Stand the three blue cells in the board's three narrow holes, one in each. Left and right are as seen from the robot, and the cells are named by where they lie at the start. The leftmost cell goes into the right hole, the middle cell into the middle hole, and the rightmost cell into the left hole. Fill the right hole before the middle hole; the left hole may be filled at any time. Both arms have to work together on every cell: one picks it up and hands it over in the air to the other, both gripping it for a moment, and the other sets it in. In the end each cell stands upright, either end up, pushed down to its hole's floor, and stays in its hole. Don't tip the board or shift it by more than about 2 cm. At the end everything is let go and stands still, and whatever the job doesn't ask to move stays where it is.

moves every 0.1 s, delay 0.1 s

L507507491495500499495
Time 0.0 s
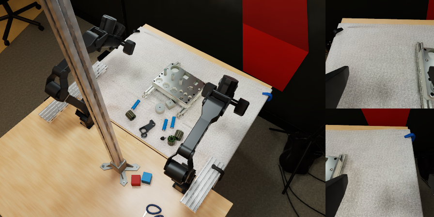C558 R572734418541565564584501445087 L457733498543564564582501443086

L515514483490501498495
L525524471483501498490
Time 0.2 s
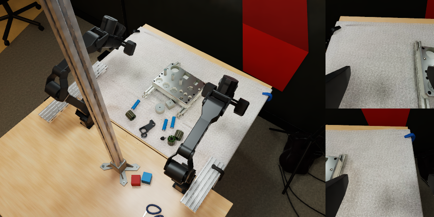C558 R572734418541565564584501445086 L459735496544566561582498443080

L531530462479501498493
L536535456476499500485
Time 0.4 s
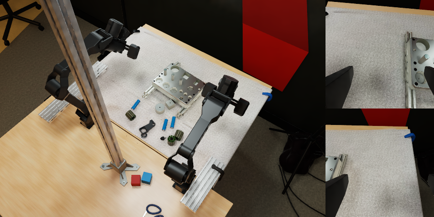C558 R572734418541565564584501445086 L464740490545572552582490444072

L537537454475498502493
L538537453476497505485
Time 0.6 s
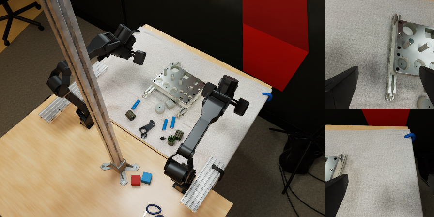C558 R572734418541565564584501445086 L472747481544580540583481447061

L538536454478497507493
L538537454481495509486
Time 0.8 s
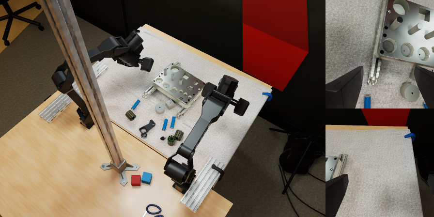C558 R572734418541565564584501445086 L479755471540587528585476452050

L538537454482494511494
L538537454485493513488
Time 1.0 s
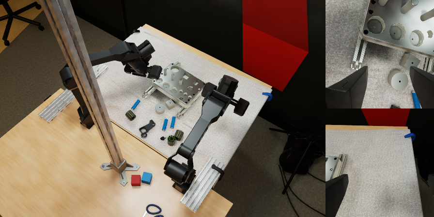C558 R572734418541565564584501445086 L487762462533593517588476458040

L537537454487493514500
L538536454490492513495
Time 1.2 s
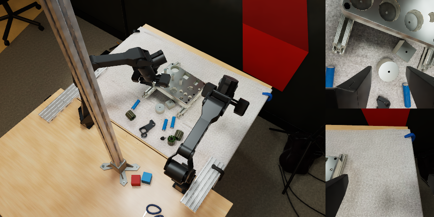C558 R572734418541565564584501445086 L495770453523597509592481465033

L538535455492492513500
L534532459495493512500
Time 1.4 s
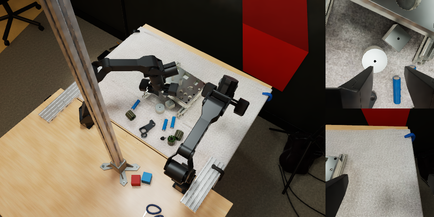C558 R572734418541565564584501445086 L502777444514599505595488471032

L530529463497494511500
L522521474498495508500
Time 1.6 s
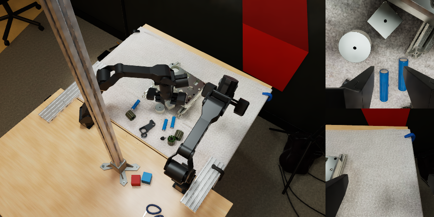C558 R572734418541565564584501445086 L509784435505600502597495476031

L515515482499497506500
L507507492500498503500
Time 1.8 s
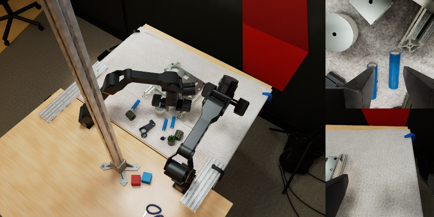C558 R572734418541565564584501445086 L513788430500600501598500479031

L502503498
L501500500
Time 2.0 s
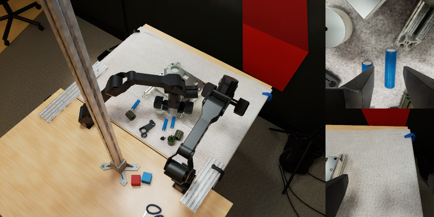C558 R572734418541565564584501445086 L514789429498600501598502480031

hold
hold
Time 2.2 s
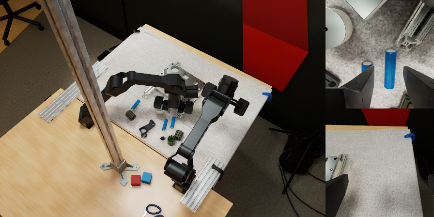C558 R572734418541565564584501445086 L514789429498600501598502480031

hold
hold
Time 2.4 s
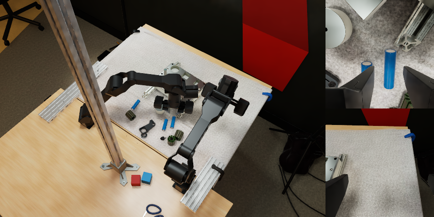C558 R572734418541565564584501445086 L514789429498600501598502480031

L503511494500501499500
L506521489
L504529490
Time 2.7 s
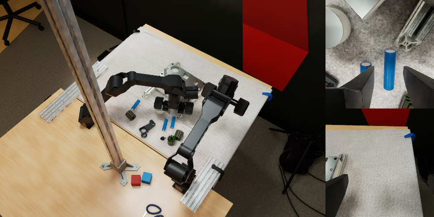C558 R572734418541565564584501445086 L515792428499600501598501479031

L502530497
L501522501
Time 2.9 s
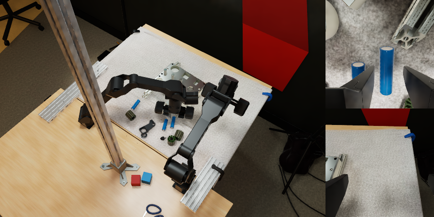C558 R572734418541565564584501445086 L515798426499600501598501479031

L501514501
L501505500500500500469
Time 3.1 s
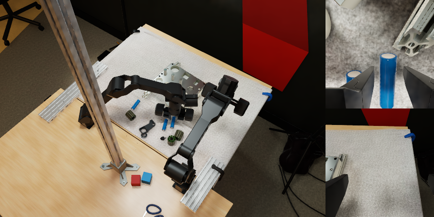C558 R572734418541565564584501445086 L515802426499600501598501479031

L500502500500500500469
L500500500500500500484
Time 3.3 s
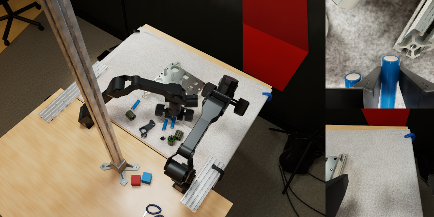C558 R572734418541565564584501445086 L515803426499600501598501479016

L500500500500500500486
L500499500500500500486
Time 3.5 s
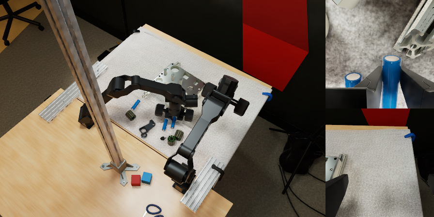C558 R572734418541565564584501445086 L515803426499600501598501479014

L500499500500500500486
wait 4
R488503503501496500496 L500487500
R476506506502492501500 L500474500
R458510511504485502490 L491464503498493492490
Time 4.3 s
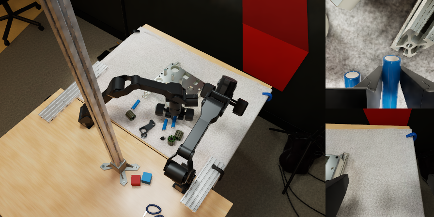C558 R570735418539565565585502448082 L516800426499600501598501479014

R448511513506481502500 L481460506497486485490
R438514516506477503487 L476465511495479480490
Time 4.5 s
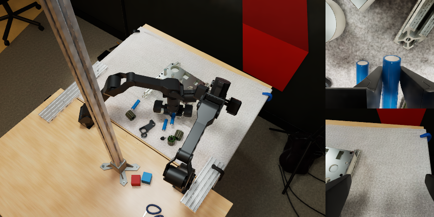C558 R561737421530564571590504457075 L513792427505600501599495485014

R435514516506476504495 L475470513493478479490
R433514516505475504487 L475478515492477478490
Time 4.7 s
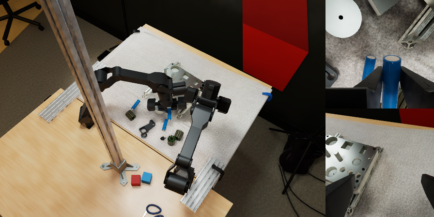C558 R548740424517561577596508473066 L508785430519598499598481500014

R433514516505475504500 L477482517491477478490
R433514516505475505488 L478486519490477478490
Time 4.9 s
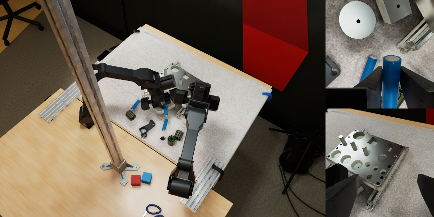C558 R534743427501559581599512490058 L503781433535594499593466517014

R433514515505476505500 L479488520490478479490
R434515515504477506487 L478490521489479479490
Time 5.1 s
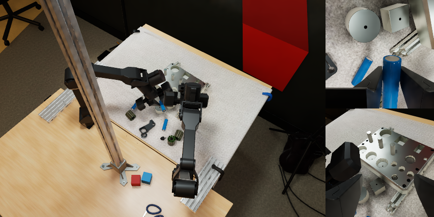C558 R521746430485555582599515508051 L499778437549587500582454534014

R434516515503477506500 L478490520488479478490
R443516516502482505490 L479490520488480477490
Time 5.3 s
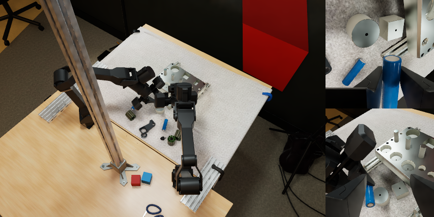C558 R507749433470553580595519524042 L494776441561579502568446549014

R451516516502486504500 L479490521488481477490
R470515515501493502500 L480491519489484479490
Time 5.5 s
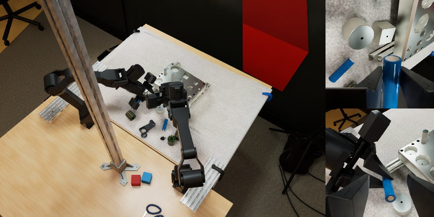C558 R496753436458550576591522535036 L490774445573568506551441562014

R483514514 L481492517490486481490
R494508508 L487493512492490486490
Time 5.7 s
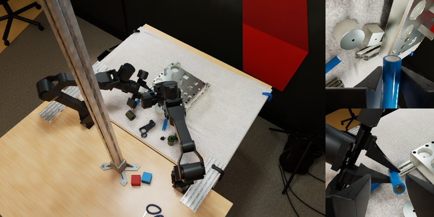C558 R490756439455549574589523539037 L486772449581558510534439571014

R498503503 L491495509495493490490
L496497504498497495490
